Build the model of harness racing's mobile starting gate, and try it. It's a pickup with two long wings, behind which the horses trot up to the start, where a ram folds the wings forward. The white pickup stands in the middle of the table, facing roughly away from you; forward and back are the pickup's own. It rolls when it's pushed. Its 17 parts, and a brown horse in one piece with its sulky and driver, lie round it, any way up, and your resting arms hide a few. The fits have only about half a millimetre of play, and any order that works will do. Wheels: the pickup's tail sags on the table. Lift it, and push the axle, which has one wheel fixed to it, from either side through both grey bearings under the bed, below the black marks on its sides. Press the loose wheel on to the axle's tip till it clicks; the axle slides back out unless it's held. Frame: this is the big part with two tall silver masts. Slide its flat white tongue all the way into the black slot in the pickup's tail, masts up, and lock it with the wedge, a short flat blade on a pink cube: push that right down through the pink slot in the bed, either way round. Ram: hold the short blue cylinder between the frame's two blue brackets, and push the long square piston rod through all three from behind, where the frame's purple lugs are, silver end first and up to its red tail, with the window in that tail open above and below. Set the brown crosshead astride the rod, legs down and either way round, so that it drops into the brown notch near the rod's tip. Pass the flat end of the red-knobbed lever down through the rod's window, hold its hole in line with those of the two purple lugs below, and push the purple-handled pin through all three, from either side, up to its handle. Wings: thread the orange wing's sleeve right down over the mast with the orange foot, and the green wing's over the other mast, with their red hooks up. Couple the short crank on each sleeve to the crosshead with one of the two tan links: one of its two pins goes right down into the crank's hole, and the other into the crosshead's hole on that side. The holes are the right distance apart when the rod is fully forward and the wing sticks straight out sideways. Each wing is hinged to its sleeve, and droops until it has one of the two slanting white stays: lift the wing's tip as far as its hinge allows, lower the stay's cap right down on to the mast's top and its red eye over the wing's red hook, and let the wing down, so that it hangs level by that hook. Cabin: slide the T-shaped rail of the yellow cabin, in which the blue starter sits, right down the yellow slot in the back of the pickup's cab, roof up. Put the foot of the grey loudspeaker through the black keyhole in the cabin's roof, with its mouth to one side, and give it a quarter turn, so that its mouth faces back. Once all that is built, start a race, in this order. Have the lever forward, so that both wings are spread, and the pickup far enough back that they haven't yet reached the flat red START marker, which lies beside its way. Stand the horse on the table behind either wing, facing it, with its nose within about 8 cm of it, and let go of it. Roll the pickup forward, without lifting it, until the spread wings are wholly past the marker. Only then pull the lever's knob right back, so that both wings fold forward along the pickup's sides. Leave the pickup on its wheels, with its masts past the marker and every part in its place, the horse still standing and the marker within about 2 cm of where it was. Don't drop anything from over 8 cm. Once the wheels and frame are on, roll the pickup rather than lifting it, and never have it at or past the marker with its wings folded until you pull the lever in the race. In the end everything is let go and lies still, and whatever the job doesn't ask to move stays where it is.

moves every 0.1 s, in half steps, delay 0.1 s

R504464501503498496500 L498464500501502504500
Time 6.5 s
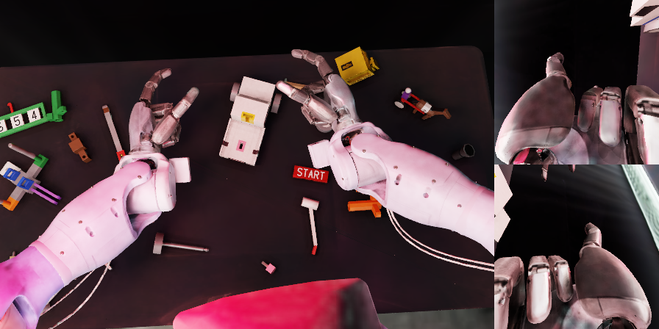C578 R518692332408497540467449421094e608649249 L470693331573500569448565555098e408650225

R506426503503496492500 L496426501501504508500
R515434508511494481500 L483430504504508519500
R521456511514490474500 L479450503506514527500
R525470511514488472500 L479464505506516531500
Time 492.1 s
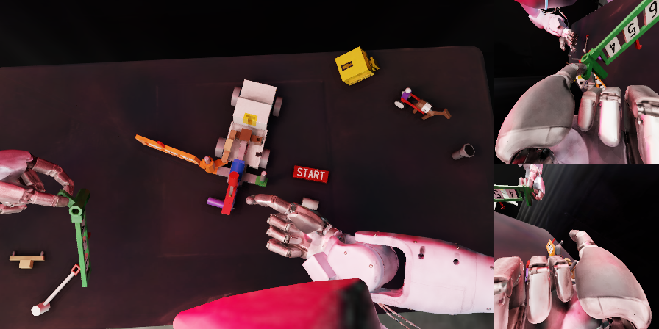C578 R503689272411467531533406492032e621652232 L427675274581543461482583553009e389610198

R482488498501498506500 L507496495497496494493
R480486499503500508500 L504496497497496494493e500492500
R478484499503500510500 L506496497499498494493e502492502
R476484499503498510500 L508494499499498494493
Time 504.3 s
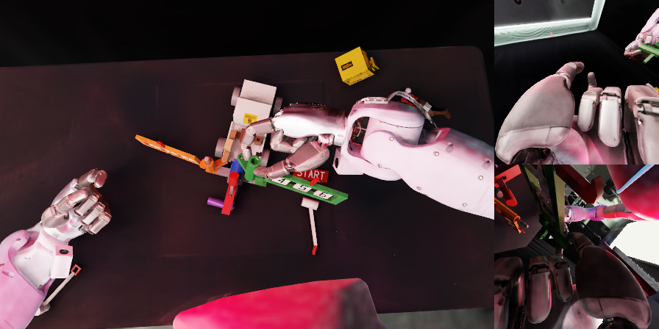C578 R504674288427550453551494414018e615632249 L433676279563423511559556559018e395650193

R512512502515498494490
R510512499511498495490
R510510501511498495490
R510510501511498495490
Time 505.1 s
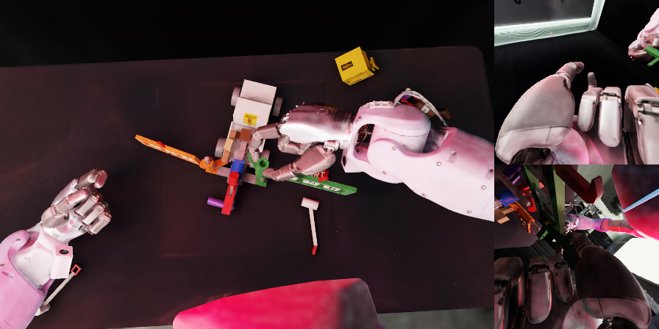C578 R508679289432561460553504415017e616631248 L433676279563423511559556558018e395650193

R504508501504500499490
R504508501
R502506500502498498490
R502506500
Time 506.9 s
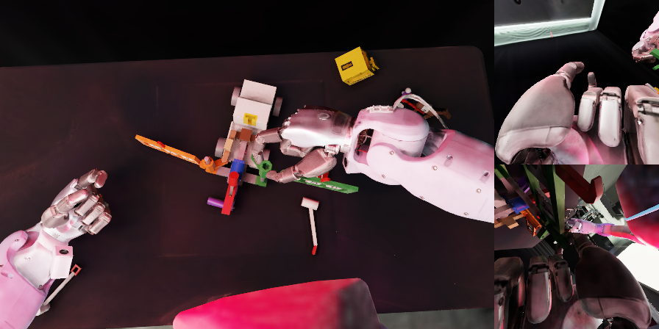C578 R509683289433564462554506416017e616632248 L433676279563423511559556558018e395651192

R498508502
R498506502
R500504500
R500504500
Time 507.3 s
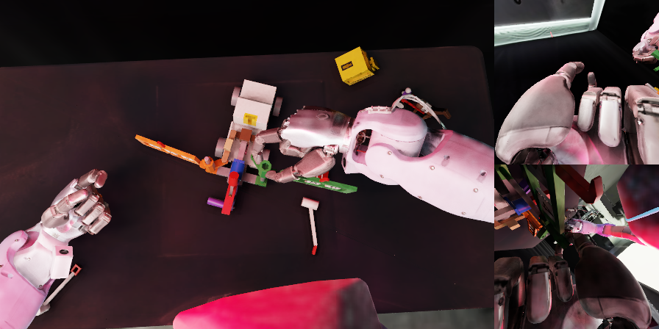C578 R509685289433564462554506416017e615632248 L433676279563423511559556558018e395651192

R500504500
R500504500
R500504500
R500504498
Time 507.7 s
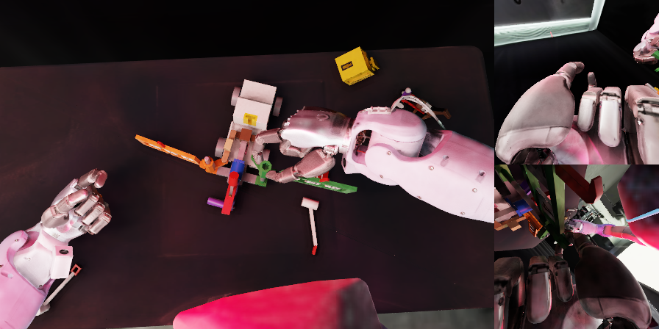C578 R509686289433564462554506416017e615633248 L433676279563423511559556558018e395651192

R500504498
R500504500
R500506500
R498506500
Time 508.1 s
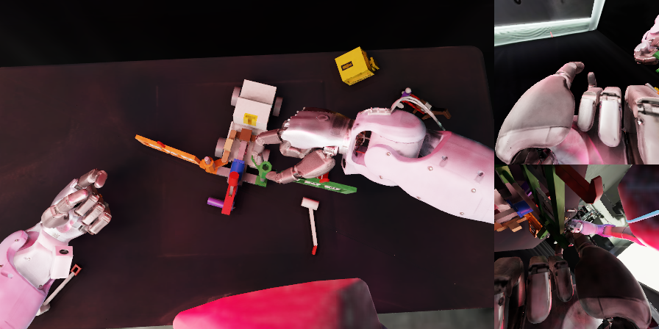C578 R509686289433564462554506416017e615633249 L433676279563423511559556558018e395651192

R498508500
R500508500
R500508500
R500504500
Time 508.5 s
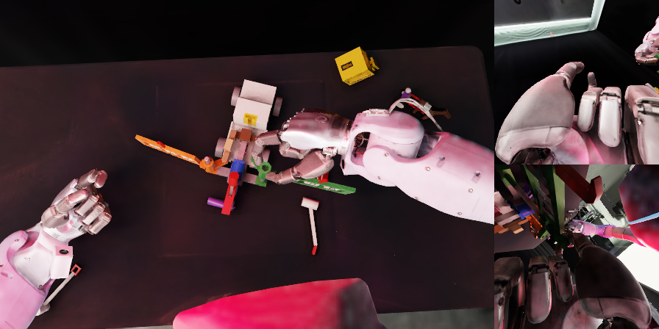C578 R509688289433564462554506416017e615634249 L433676279563423511559556558018e395651192

R500504500
R500506500
R500508500
R500508500
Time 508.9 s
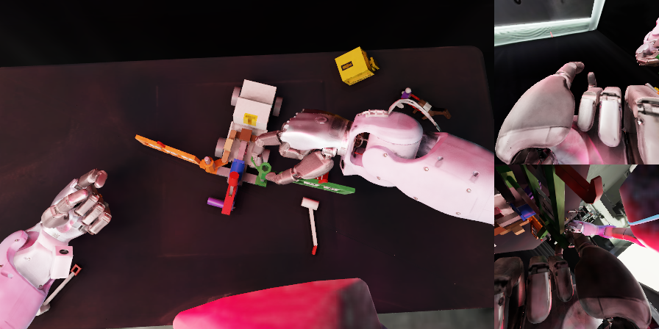C578 R509689289433564462554506416017e615634249 L433676279563423511559556558018e395651192

R500508500
R498504500
R498504500
R500506500
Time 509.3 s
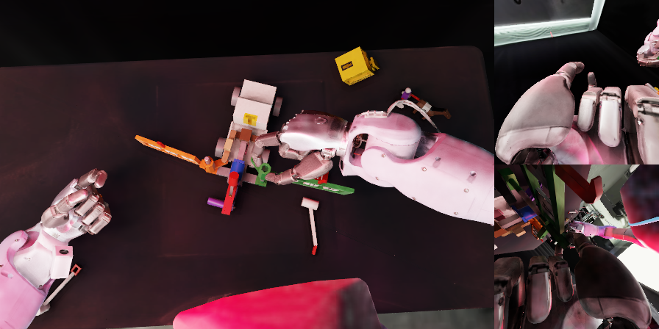C578 R509690289433564462554506416017e614634249 L433676279563423511559556558018e395651192

R500508500
R500508500
R500508500
R500504500
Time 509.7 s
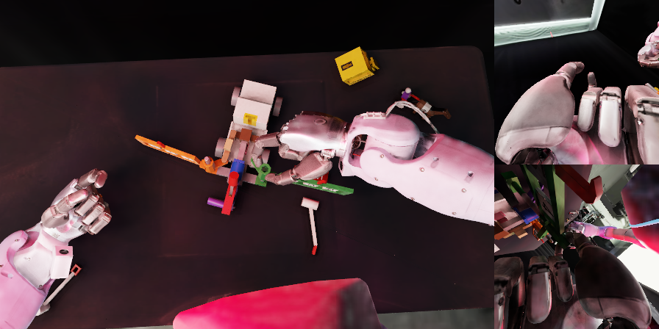C578 R509692289433564462554506416017e614635249 L433676279563423511559556558018e395651192

R500504500
R500506500
R500508500
R498508500
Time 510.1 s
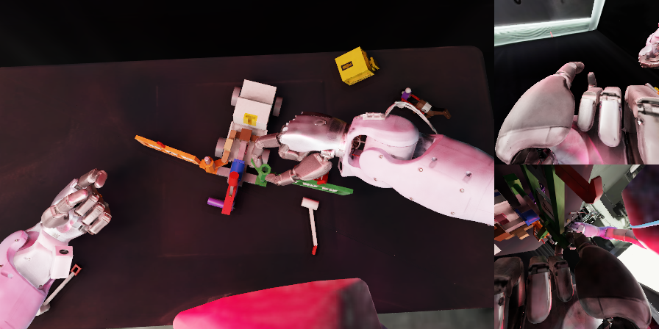C578 R509693289433564462554506416017e614635250 L433676279563423511559556558018e395651192

R498508500
R500504500
R500504500
R500506500
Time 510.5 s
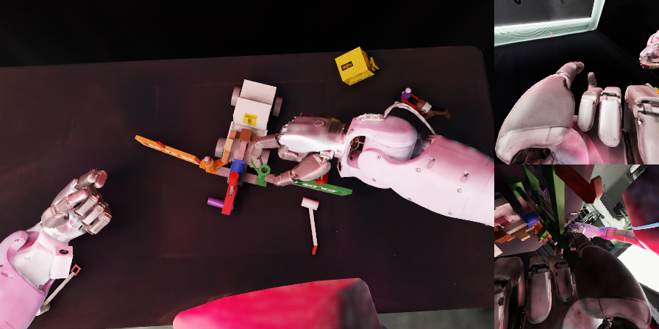C578 R509694289433564462554506416017e613636250 L433676279563423511559556558018e395651192

R500508500
R500508500
R500508500
R500504500
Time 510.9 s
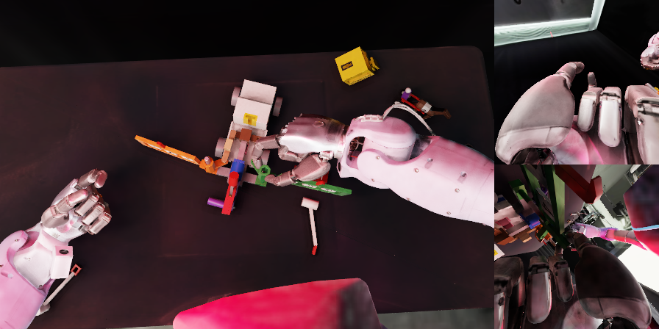C578 R509696289433564462554506416017e613637250 L433676279563423511559556558018e395651192

R498504500
R498506500
R500508500
R500506500
